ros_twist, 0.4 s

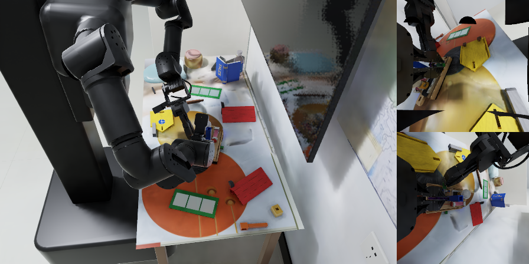R 309 -27 65, 19 68 -71, 96 -28 -1, 8. L 256 20 58, 33 -56 -76, 26 83 -50, 13. Camera 194 -895 1032, 7 70 -71, 100 -9 0

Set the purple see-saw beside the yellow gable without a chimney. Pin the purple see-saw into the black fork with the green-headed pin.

right_twist: {linear: {x: 0.003, y: 0.004, z: 0.002}, angular: {x: -0.02, y: -0.01, z: 0.00}}
right_gripper: {position: 0.000}
left_twist: {linear: {x: 0.005, y: 0.000, z: 0.001}, angular: {x: 0.00, y: -0.02, z: 0.02}}
left_gripper: {position: 0.000}
